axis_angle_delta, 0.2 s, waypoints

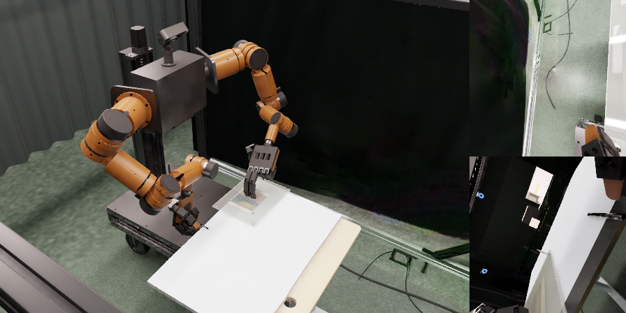R 282 -290 -16, 99 -9 -12, 8 -31 95, 32, tips -94 -78 145, -91 -108 147, -67 -125 145, -37 -90 42, -19 -109 34. L 339 156 32, -9 41 -91, 72 -61 -35, 151, tips -95 46 167, -185 204 102, -161 229 98, -37 91 43, -18 109 35. Camera 1210 -1358 1351, -46 68 -56, 83 56 0

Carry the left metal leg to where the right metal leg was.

right position: -0.1 0.4 -0.2; rotation: 0.97 0.07 -0.22 7.1; gripper: 3.1; thumb: 0.0 -0.1 -0.1; index: 0.0 -0.1 0.0; ring: 0.0 0.0 0.0; little: 0.0 0.0 0.0
left position: 0.0 0.0 0.0; thumb: 0.0 0.0 0.0; index: 0.0 0.0 0.0; middle: 0.0 0.0 0.0; ring: 0.0 0.0 0.0; little: 0.0 0.0 0.0
